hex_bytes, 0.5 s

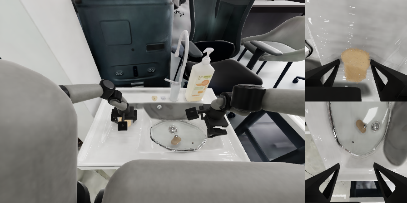R 237 444 274, -1 100 0, 1 0 100, 89. L -154 554 377, -9 100 0, -99 -9 -12, 84. Base. Camera 500, 0 72 69, 100 0 0

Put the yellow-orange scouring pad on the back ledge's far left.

8008008008008008000237F78098127F67FA802C85800800803
